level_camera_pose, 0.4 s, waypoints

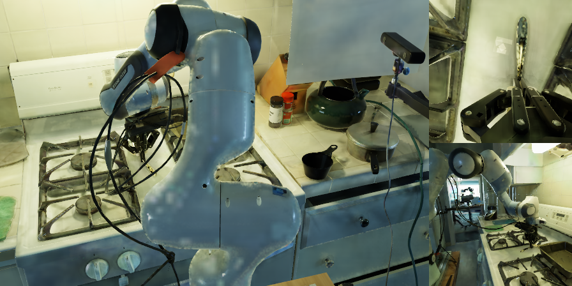R -229 769 1125, 1 100 1, -85 1 -52, 6. Camera 769, 0 54 84, 100 0 0
R443692531501600501415501448006

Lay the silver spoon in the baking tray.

R443678530500600500415500448000
